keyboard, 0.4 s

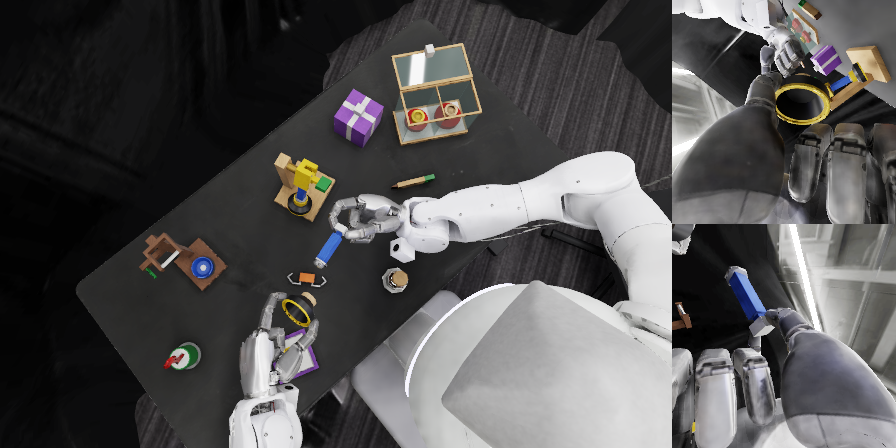R 13 744 134, -62 -54 -57, 78 -38 -50, 20, tips -42 -83 196, -42 -109 196, -22 -77 98, -3 -78 93, 16 -85 82. L -72 787 -25, 57 47 67, -79 8 61, 66, tips -56 56 200, -58 134 199, -28 75 100, -8 77 94, 9 86 86. Camera 996, 0 98 19, 100 0 0

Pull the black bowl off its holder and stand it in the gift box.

R> x15 L> a15 f57 s45 k15 e8 j19 x13
